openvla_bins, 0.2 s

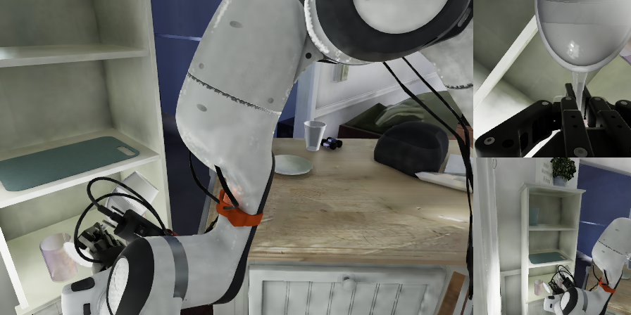R -280 148 642, -56 -33 76, 52 57 64, 10. Camera 496, 0 -92 -40

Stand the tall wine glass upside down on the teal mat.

127 116 122 111 119 150 0
